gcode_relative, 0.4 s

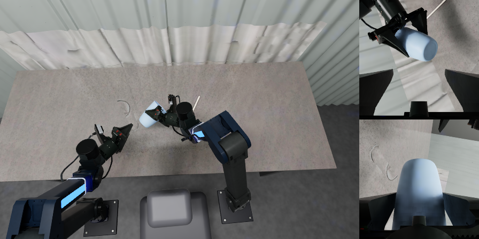R 377 53 186, 40 86 -31, -5 35 93, 72. L 295 143 226, 73 -60 -34, -12 38 -92, 84. Camera 26 -46 994, 37 -3 -93, -8 -100 0

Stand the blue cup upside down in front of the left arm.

T1 G91 G1 X-6.3 Y-3.4 Z12.1 A11.5 B11.6 C-3.3 S55.6
T2 G91 G1 X3.0 Y-11.1 Z-4.2 A-15.2 B6.9 C-4.6 S83.8
